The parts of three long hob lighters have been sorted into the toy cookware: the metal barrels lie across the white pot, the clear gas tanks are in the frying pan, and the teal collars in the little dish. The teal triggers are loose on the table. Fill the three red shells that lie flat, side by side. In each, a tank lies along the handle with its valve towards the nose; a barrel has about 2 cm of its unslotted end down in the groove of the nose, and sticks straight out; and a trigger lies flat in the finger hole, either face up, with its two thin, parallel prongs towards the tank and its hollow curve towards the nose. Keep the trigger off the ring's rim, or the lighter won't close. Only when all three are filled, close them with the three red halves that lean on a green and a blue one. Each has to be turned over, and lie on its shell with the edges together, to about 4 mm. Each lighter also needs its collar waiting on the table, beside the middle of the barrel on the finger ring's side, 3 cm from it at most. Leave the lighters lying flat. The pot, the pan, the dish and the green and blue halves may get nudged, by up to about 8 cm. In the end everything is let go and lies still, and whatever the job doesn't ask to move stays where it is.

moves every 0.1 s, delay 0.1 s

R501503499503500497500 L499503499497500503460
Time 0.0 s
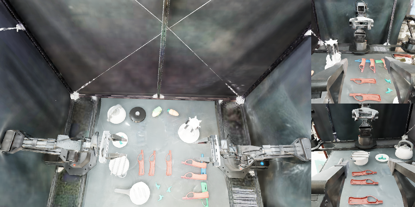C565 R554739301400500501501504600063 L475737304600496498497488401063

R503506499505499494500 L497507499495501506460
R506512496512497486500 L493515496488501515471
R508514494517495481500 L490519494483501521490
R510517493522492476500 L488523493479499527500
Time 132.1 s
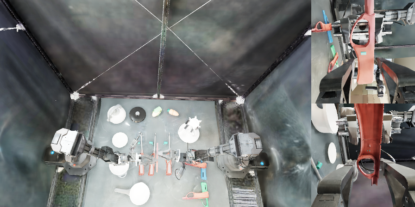C565 R511772302400501499499400501038 L514770294600502501502400501037

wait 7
L500500501
L501500500
hold
L500500500500500500482
L500500500500500500482
L500501500500500501490
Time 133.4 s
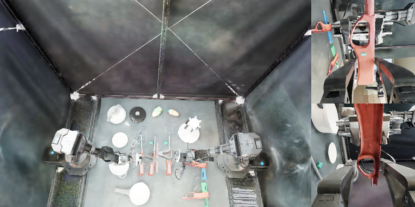C565 R511772302400501499499400501038 L515770294600502501502400501029

L499501500500500501492
L499500500500500500492
L499499500500500500492
hold
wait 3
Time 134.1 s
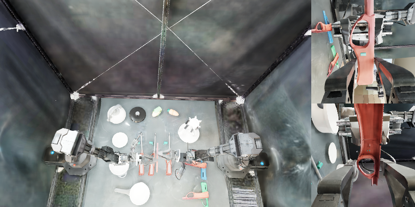C565 R511773302400501499499400501038 L515771294600502501502400501029

R500500500500500501514
R500500499500500501510
R500501500500500500505
R499503499
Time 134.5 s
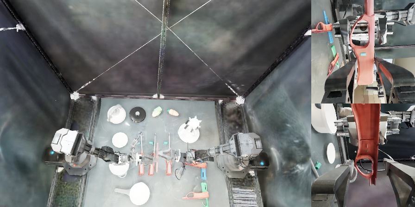C565 R511772302400499499501400501048 L515771294600502501502400501029

R500502500
R500503500
R509502500 L491499500
R518503500 L482500501
R527502499503500497500 L476502499500502503490
R532499498505500495500 L474505498499502506490
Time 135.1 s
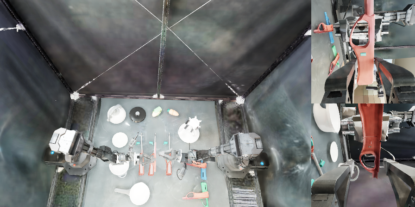C565 R515774302400502499498400501047 L510770295600503502503400501029

R533504497511498486500 L480511498497503514490
R533510496516497478500 L487516497495503521490
R532516495520494471500 L493521498495503527490
R532519495522492468500 L496522500495502529490
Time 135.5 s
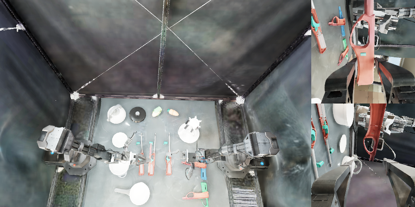C565 R527776302403524499476404482047 L504775293597525497525403505028

R533521494522489467500 L500520501496502530490
R533521494521487467500 L501519501497501530490
R530519494520484468500 L501519502498500530490
R528517494519483468500 L501518501498500530490
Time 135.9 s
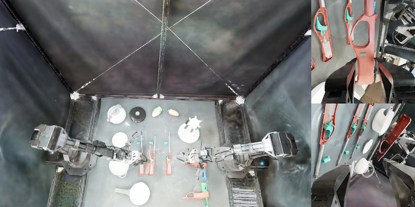C565 R540786301421561498447430453047 L502783293581558493559419509028

R528518494517480468500 L501519501500500531490
R529519494516479468500 L501521502501500531490
R529520494513477468500 L501521502502499531490
R529522495512476468500 L500521503502498531490
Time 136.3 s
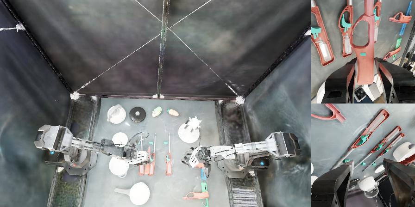C565 R552793300451587497441465427047 L501790293554584492584446508029

R530524495509475467500 L500520503504498531490
R530524494507474467500 L500519503505498531490
R527523495505474469500 L500518502505498528490
R526522495503475471500 L499517501505498527490
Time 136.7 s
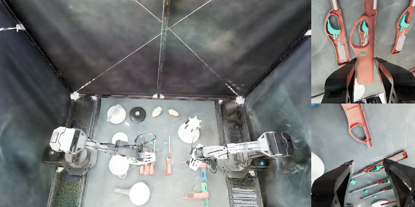C565 R563801300489599497458493409047 L500797294520598497598480507029

R519516496501481479500 L501512500504498519490
R513511497500487485500 L501507499504498513490
R506505498500493492500 L502503499502499507490
R502501498500496496500 L503500498501499503490
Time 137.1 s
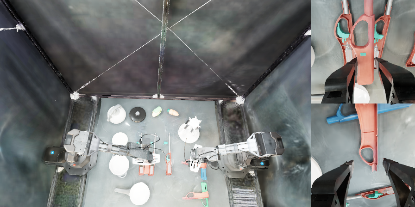C565 R569806299510600498473501404047 L499801294501600500600499508029

R500500498500497499500 L504498498
R500499498 L503499498
L503499498
L503499498
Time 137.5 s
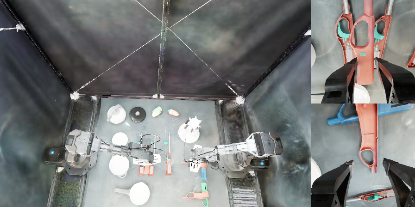C565 R569806299510599498474501404047 L499801294501600500600499509029

L502499498
L502499499
L500500499
hold
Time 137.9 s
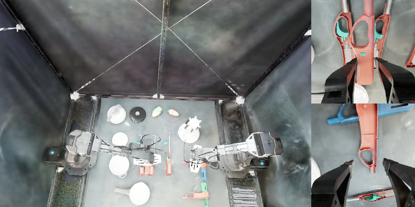C565 R569805299510599498475501403047 L500801294501600500600499509029

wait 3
R499506500 L492504500501500501490
R498512500 L484508499501500502490
R499515500500499501500 L479512498500500503490
R500516500 L479511498
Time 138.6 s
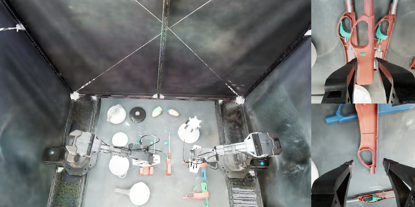C565 R568808299509600498475501403047 L496803293498600501600502509029

R503516500 L483511500500500501490
R505515500500499499500 L485512499
R507514500 L489511500500500501490
R507513500 L492512500
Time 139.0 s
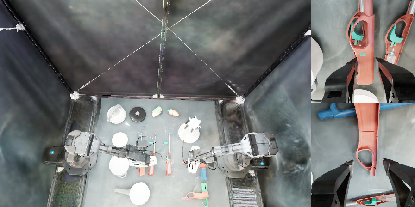C565 R567812299508600498477500403047 L492808293497600501600503509029

R507511500 L494511501
R506509500 L494512501
R507507500 L494510501
R507506500 L494508501
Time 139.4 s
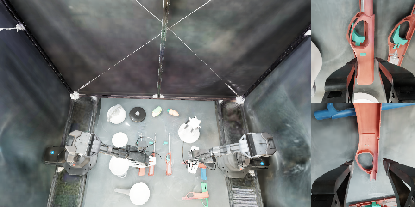C565 R567814299508600498477500403047 L492810293498600501600502509029

R507504500 L495506501
R507504500 L495505501
R506503500 L494504501
R506503500 L495504501
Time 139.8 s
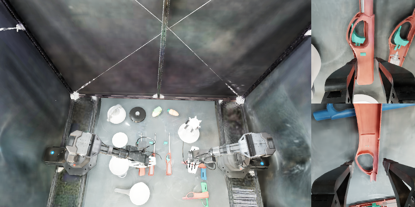C565 R567815299508600498477500403047 L492811293498600501600502509029

R505502500 L495504501
R503501500 L495503501
L497502500
hold
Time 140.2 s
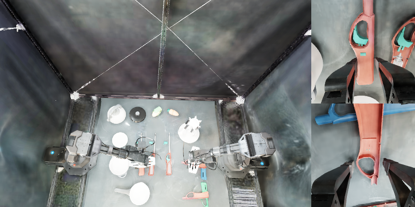C565 R569815299509600498477501403047 L491812293497600501600503509029

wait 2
L500500502
L500499502
L500500503
L500500502
R500500500500500500484 L500500501500500500514
R500500500500500500484 L500500502500500500510
R500500500500500500491 L501499502500500500506
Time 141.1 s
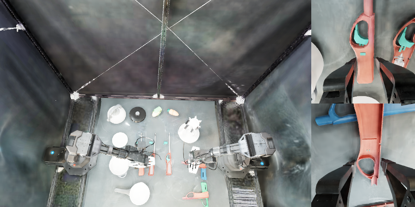C565 R569815299509600498477501403038 L491812293497600501600503509038

R500500501500500500494
R500500500500500500494 L501500502
R500500500500500500494
R499491500500500500504 L501491500
R498482500 L501481498
R492472501500503504500 L503471498500500496500
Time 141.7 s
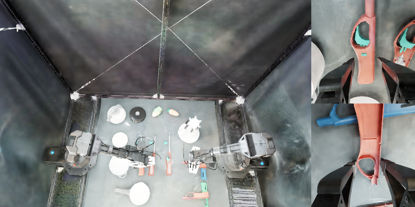C565 R570814299511599498477501403038 L490811293494600502599505509038

R485465501500506508500 L508463497498500492500
R475464502499513517500 L510463496496501483500
R467465504499519523500 L511467497495501477500
R461467505497524529500 L511471499494500471500
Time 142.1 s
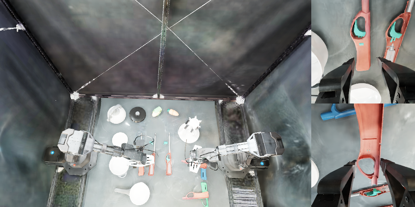C565 R563803298495600498466496406038 L492800292510599498599490509038

R461470506495526532500 L510473500494500469500
R461472507492527533500 L510474500495500468500
R460472507490526533500 L510475501496500467500
R460473508487525533500 L509476500497501467500
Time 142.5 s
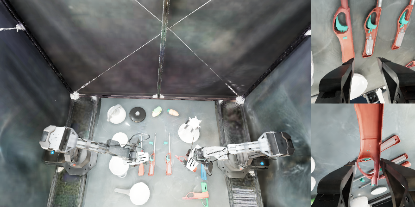C565 R549794299458591497444471423038 L495792292546588493588455510038

R460473507485523533500 L509475500498500467500
R461474508483522533500 L509476501499499467500
R461474507482521534500 L509475500500500467500
R461476508479519534500 L508476498501500467500
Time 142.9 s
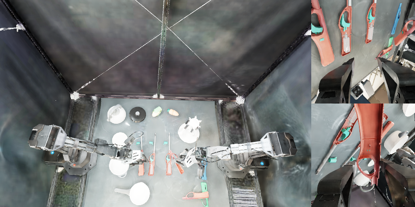C565 R535786299425566496445435447038 L498784294577564493564424512038

R462478508478517533500 L508476497502500467500
R463479506478512533500 L508475496504499467500
R463479507478511534500 L507478497505499468500
R465480508478508532500 L506480496506498469500
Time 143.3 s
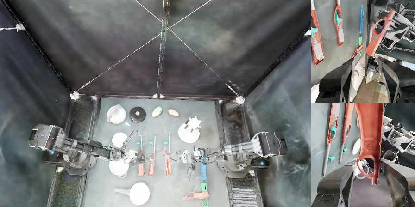C565 R521779300405532497469408477038 L502776294596529497529405509038

R468481507478506530500 L505481497506498471500
R475482507483504524500 L502487496506498479500
R481483506489503518500 L501491497505499486500
R488488506494502511500 L500497496503500493500
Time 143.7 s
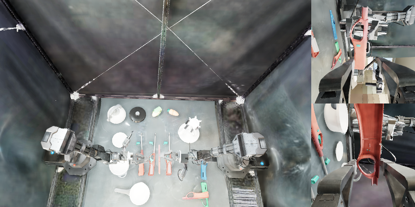C565 R513775301400506498494400498038 L503770295600502502502400503038

R493490506497502506500 L499501496502501497500
R495491505498501504500 L499501496
R496491504498501503500 L499502496
R496492505498501503500 L499503496
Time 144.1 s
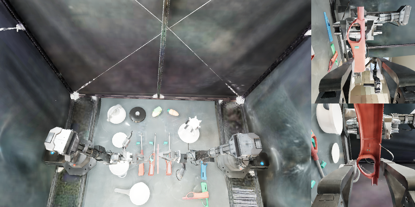C565 R512775301400503498497400500038 L504769295600499502499400502038

R496492505498501503500 L499502496
R497493503499501503500 L499502497
R498496502 L499501498
R499497501
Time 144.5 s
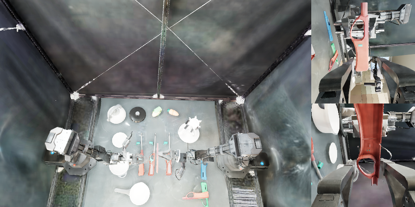C565 R511773302400501499499400501038 L503770294600499502499400501038

hold
hold
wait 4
L508501498500500501500
L515500496500500502500
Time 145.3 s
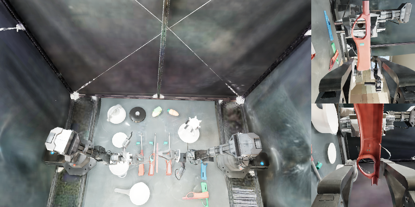C565 R511772302400500499500400501038 L503771294600500501500400501038

L521498496
L523496497
L521495498
L519495500500499499500
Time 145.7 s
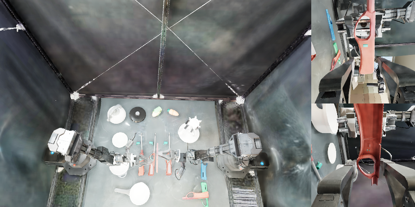C565 R511772302400500499500400501038 L509772292600502501502400501038

L516495500
L514495501
L512494502
L509494502
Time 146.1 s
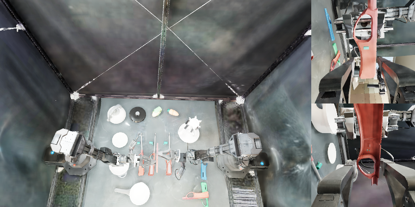C565 R511772302400500499500400501038 L513772292600503500503400500038

L507494503
L506494503
L505496504
L505495503
L505495503
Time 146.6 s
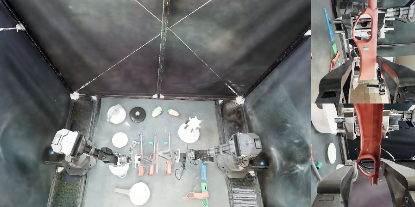C565 R511772302400500499500400501038 L513772291600502500502400500038

L504496504
L502497503
L501498502
hold
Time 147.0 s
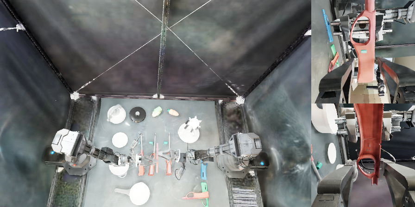C565 R511772302400500499500400501038 L515771292600502501502400500038

hold
hold
L501500500
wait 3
L500501501500500501482
L500501500500500501482
L500501501500500501490
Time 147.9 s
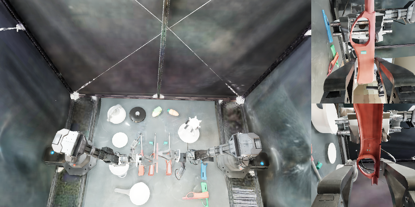C565 R511772302400500499500400501038 L515771292600501501501400500029

L500500501500500500492
L500501500500500500492
L500501500500500501492
hold
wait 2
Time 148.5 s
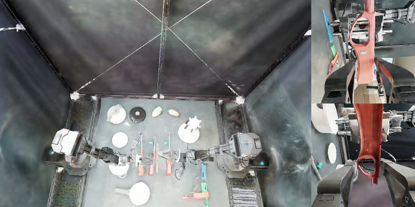C565 R511772302400500499500400501038 L515771292600502501502400500029

hold
hold
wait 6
R500500500499500500514
R500500500499500500510
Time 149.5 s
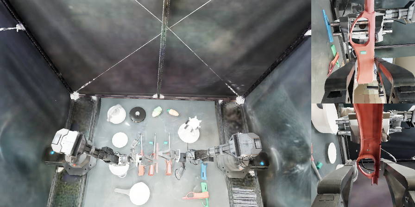C565 R511772302400500499500400501041 L515771293600502501502400500029

R500500500500500500505
hold
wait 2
R509500500 L491499499
R518501499 L482499499
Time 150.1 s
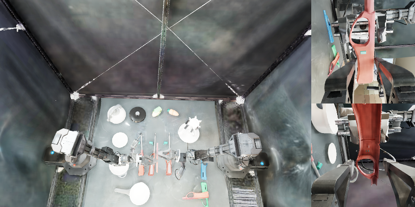C565 R511772302400500499500400502047 L515771293600502502502400500029

R529502495502499496500 L476502499500502503490
R534504491504498492500 L474504497499503506490
R535508479511493483500 L483511496498504516490
R535515468516489475500 L491517497497504524490
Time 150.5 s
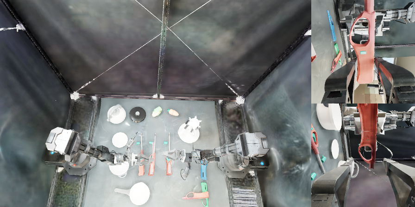C565 R521773301400508498492400496047 L508772293600509500509400501029

R535520459520484469500 L499522496497504531490
R536525456522481466500 L507521499497503533490
R537528455523477464500 L509521499498503534490
R535526455523474465500 L509520499499503534490
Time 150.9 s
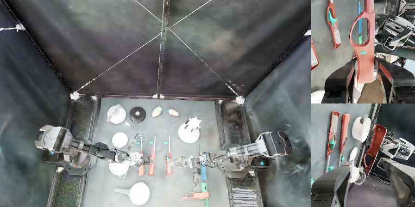C565 R534781287413547485460415465047 L508781292588547494548412504029

R534526457524472467500 L509521499501503534490
R534525457524469468500 L510522499502503535490
R534526456522467468500 L509524500504503535490
R534527456522465468500 L509524500504502535490
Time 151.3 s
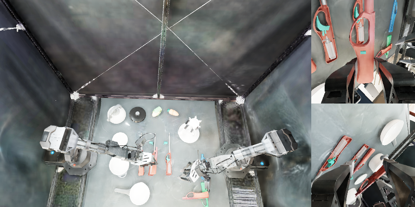C565 R545789275440577479452445432047 L511787291565576491576435501029

R535530456521463468500 L508524500505501535490
R536531457521461469500 L508523501506501535490
R534530460519462471500 L508521501507500532490
R532528463517464472500 L507519500507500530490
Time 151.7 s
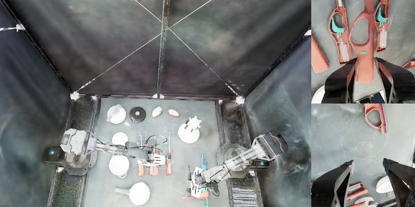C565 R559799260487598486480484403047 L514797291522597496597477496029

R524521473512473479500 L506511499506500522490
R518514482508481485500 L503507497504500515490
R510508490504490492500 L502501497502500507490
R506504495502495496500 L501497496
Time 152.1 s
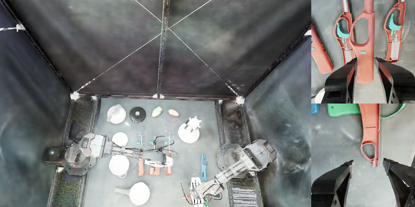C565 R566805254508600497502497400047 L516802292501600500600499495029

R503502497501497498500 L500497496
R503501498501497498500 L500496497
R503501498501497499500 L500496495
R504501498 L500496495
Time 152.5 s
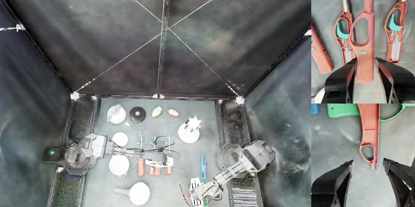C565 R566805254509600497503497400047 L516801292500600500600500495029

R503501498 L501496496
L500498498
hold
hold
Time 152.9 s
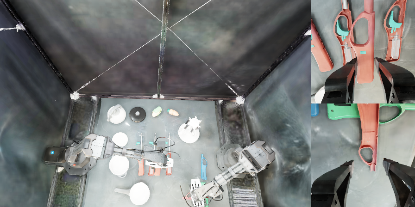C565 R567805253509600498505497400047 L516801291500600500600500495029

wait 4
R499505500 L492503500
R499511500499500499500 L484506501
R500515500 L479511501
R501517501 L480512501
R502516503 L482514500
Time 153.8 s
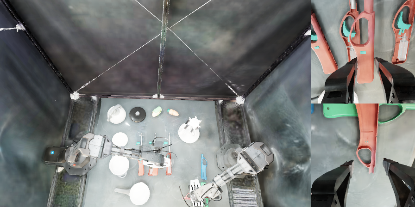C565 R566808252509600497506496400047 L511804292501600500600499496029

R503516504 L485514499
R505514505 L489513499
R505513505 L492512499
R505511505 L494511500
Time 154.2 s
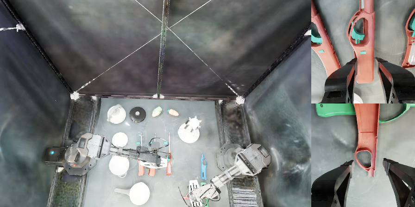C565 R565812252509600497506496400047 L508808291501600500600499496029

R505510505 L495511499
R504508505 L495510500
R505506505 L494511499
R505505505 L493510500
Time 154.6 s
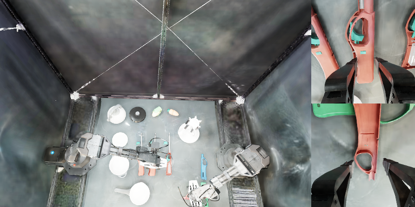C565 R565814252509600497506496400047 L509809291503600500600497496029

R505504505 L493509500
R505504505 L493509500
R505504505 L493509499
R503502503 L493509500
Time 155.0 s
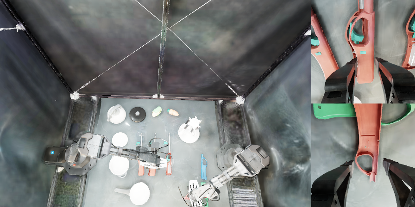C565 R566815252510599497506496400047 L508810291502600500600498496029

R502501503 L494507499
R500501502 L496504500
hold
hold
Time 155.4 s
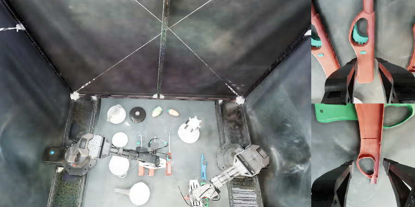C565 R567815253510599497506497400047 L507811291501600500600499496029

hold
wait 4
R500500500500501500484 L500499500500499500514
R501500500500500499484 L501499500500499500510
R501500500500500499491 L500500500500499500506
